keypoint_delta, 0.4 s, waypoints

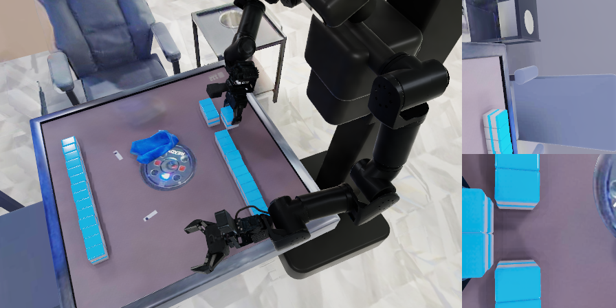R -3 1042 909, -23 97 -10, -38 0 93, 73. L -132 935 322, -94 23 -23, -23 2 97, 107. Camera 1116, 0 82 57, 100 0 0

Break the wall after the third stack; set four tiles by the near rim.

R532503516494499514503499482
